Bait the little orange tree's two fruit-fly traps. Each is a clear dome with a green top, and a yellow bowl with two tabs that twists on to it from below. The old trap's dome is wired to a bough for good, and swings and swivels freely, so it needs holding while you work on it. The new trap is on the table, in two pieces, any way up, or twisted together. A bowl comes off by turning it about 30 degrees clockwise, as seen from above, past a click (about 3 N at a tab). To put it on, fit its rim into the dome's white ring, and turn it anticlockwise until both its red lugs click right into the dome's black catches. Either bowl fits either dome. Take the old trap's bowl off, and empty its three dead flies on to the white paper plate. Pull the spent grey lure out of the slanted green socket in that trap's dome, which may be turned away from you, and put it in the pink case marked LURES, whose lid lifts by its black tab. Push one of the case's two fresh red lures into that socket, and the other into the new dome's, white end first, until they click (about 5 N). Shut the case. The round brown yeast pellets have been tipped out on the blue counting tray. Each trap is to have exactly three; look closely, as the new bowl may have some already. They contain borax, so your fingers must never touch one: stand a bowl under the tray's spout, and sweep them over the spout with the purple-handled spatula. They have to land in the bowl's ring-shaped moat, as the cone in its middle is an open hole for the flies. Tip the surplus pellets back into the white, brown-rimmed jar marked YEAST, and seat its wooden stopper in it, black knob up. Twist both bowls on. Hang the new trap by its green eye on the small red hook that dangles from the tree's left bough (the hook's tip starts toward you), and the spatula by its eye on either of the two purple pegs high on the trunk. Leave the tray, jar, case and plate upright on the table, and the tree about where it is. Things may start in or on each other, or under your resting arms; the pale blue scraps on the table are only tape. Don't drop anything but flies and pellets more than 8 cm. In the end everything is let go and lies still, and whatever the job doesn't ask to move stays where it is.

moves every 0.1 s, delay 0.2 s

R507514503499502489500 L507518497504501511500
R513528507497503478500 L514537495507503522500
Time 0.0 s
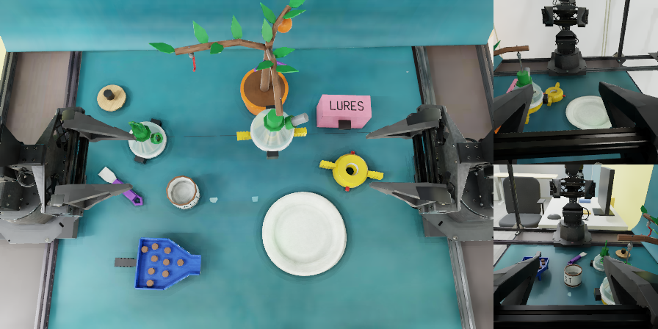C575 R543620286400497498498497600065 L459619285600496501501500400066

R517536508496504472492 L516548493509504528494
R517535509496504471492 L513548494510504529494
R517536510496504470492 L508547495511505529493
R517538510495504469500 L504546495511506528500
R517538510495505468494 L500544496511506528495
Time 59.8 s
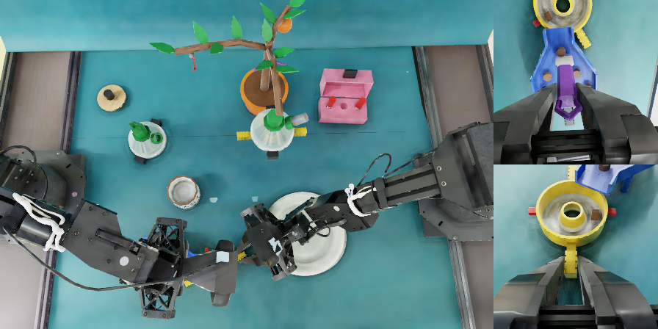C575 R494695253429559462454501589012 L468667248503600497492497400018

L518500502
L517501503
L516501503
L516500503
L511500503
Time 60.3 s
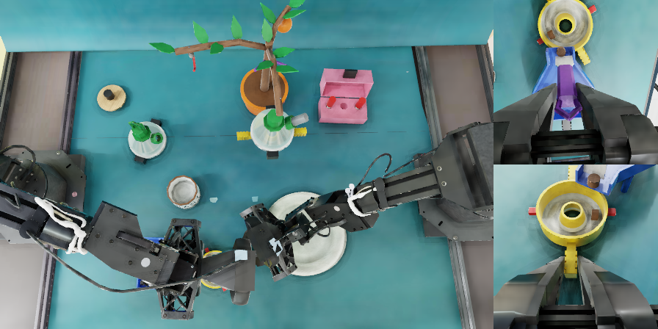C575 R494695253429559462453501588012 L475667248504600497496497400018

L507500503
L504490503
L504479502
L492477501
L480479499499498499490
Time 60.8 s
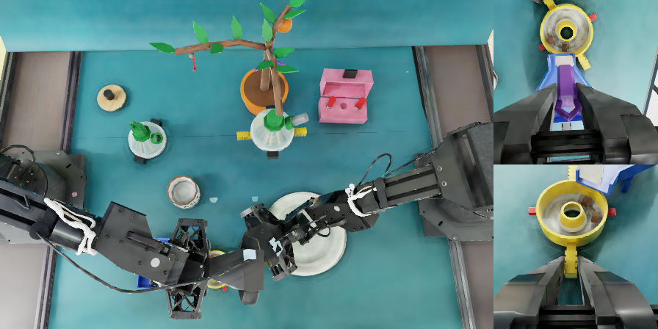C575 R495695253429559462453501588012 L476665248502600498496498400018

L467486497500497499490
L457495495500497500490
L458501494500497500490
L462505495
L473507497500498500490
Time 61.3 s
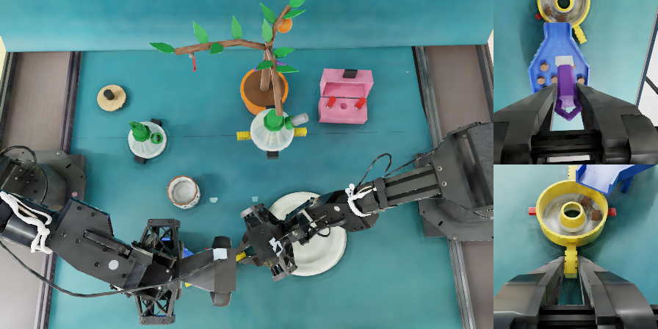C575 R495695253429559462453501588012 L463660246503600497501497400018

L482507499
L491505501
L496502501
L499501501
hold
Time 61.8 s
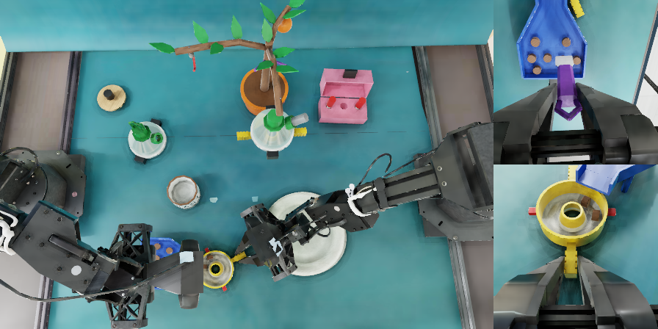C575 R495695253429559462453501588012 L456662245504600497503497400018

hold
L499501501
L499501501
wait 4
R499501504 L499507500
R498499506 L499512500501499500490
R499500509 L500514500
R498500511 L500515499
R498500509 L500512500
R499500505 L500508500
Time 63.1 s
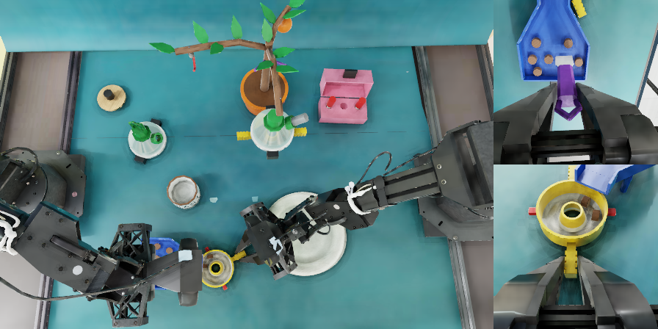C575 R494695254429559461452501588012 L455666246504600498504498400018

R499500502 L509504500500496501490
L518503500500491501490
R499500503 L523501500500485500490
R499500502 L524500502500480500490
L523500505500484500490
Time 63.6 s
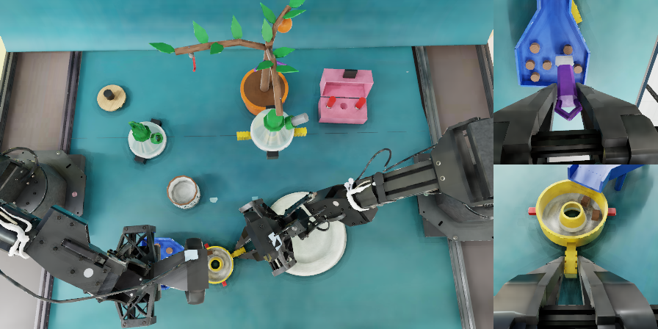C575 R494695255429559461453501588012 L459667245504600498513498401018

L525500506500489500490
L524500506500500500490
L521500506500510500490
L518500505499517499490
L517500504499519499490
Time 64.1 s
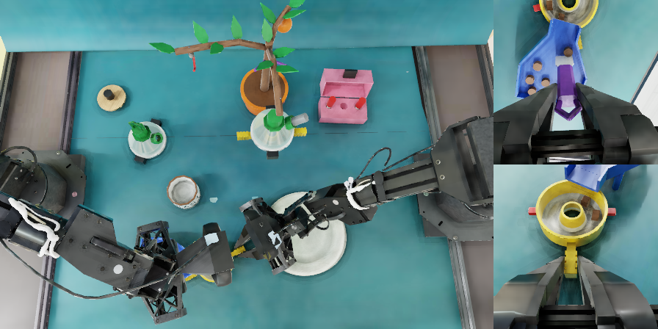C575 R494695256429559462453501588012 L467667247503600499521498402018

L518499502499517499490
L518500502500514500490
L518499501500507500490
L517499501
L517499501
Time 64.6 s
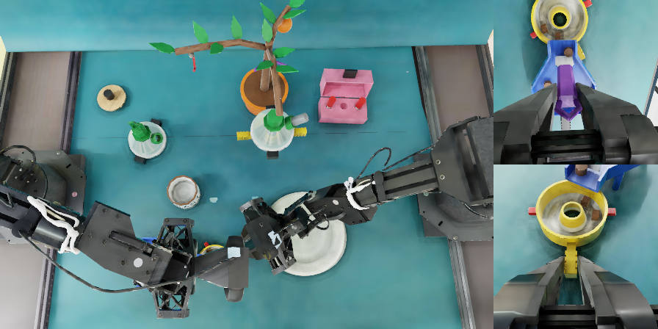C575 R494695256429559462453501588012 L472667248503600498497498400018

L517499501
L512499501
L508499501
L506492501
L506483500
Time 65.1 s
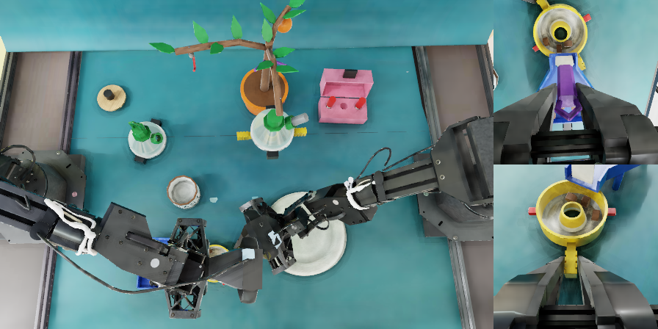C575 R494695256429559462453501588012 L476667248503600498497498400018

L505483500
L503486501
L503489501
L505490500498501497490
L505492500
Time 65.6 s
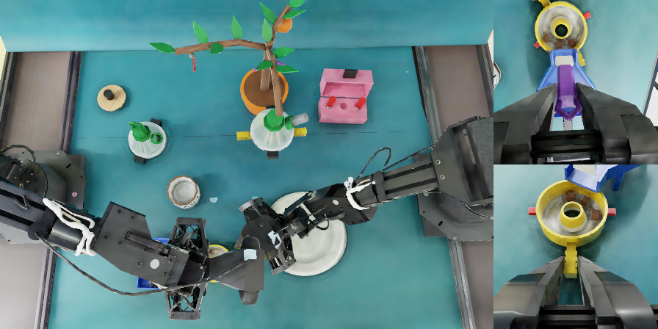C575 R494695256429559462453501588012 L476664249501600499497499400018

L505493500
L505493501
L505493501
L504494501
L503496500
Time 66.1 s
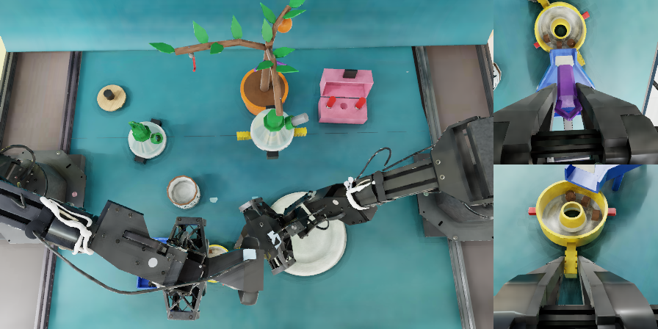C575 R494695256429559462453501588012 L476663249502600498496498400018

L502498499
hold
hold
hold
L482491488491501495490
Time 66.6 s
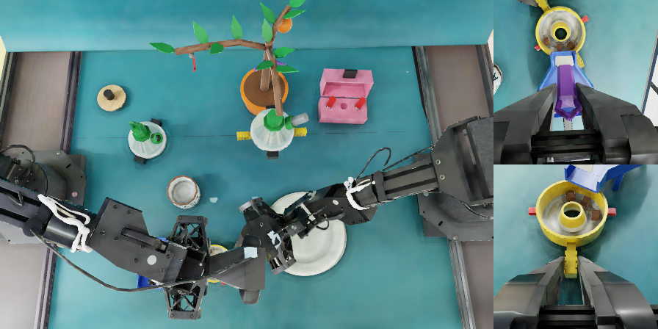C575 R494695256429559462453501588012 L477662249504600497496497400018

L464482475481503488490
L452476465475504484490
L449475461473505484490
L457476461473504484490
L467476461473502484490
L484474461474500482490
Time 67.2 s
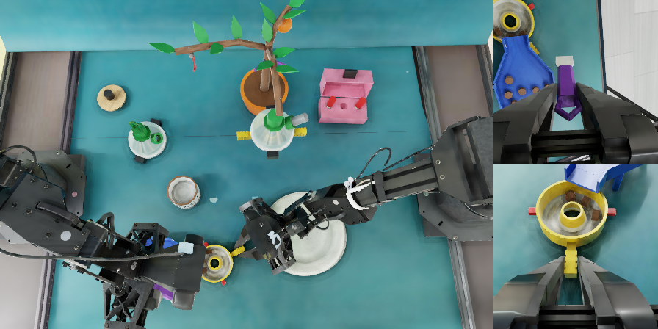C575 R494695256429559462453501588012 L461649236527589462486465407018

L496474462475499482490
L510472470477495481490
L518470479478490481490
L522470493480484482490
L524473505483480484490
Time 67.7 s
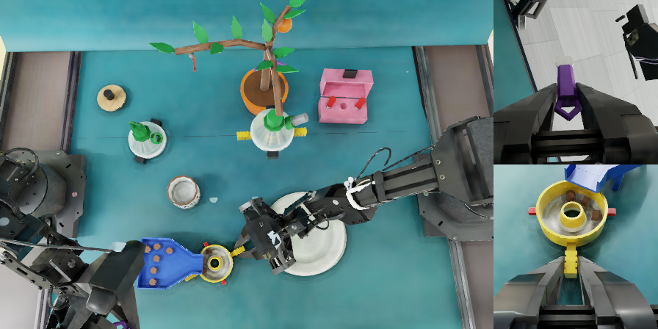C575 R494695256429559462453501588012 L461632222554554435472439426018

L523482520488475488490
L522490531491471491490
L515504543497468496490
L510516551500466502490
L500532556503467509490
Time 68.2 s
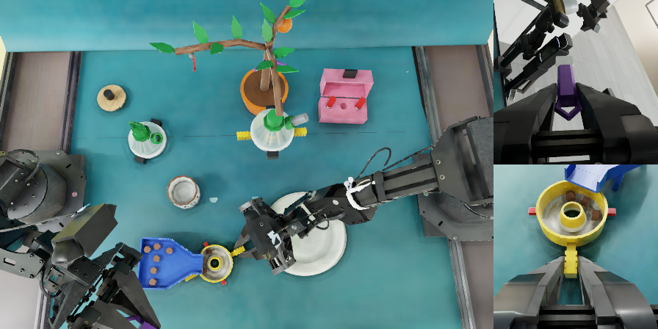C575 R494695256429559462453501588012 L472619232586524455483430431018

L492539556506469513490
L482545552510473517490
L475550546512476521490
L474552539513480524490
L475552534514481525490
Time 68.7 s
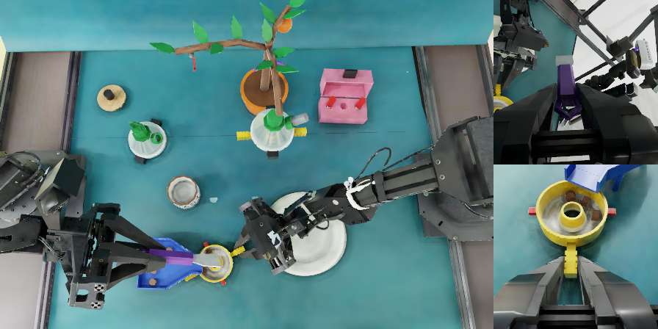C575 R494695256429559462453501588012 L468630257591541500529436429018

L480552530514482527490
L483552527514482528490
L490549522513482528490
L495548521513482528490
L498543517511485525490
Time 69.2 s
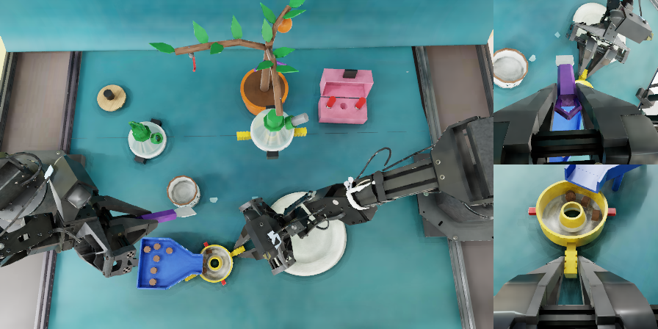C575 R494695256429559462453501588012 L460650270565569533568467435018

L498538514510487522490
L499527510508491516490
L499519506506494511490
L499512503504497506490
L500508502503499504490
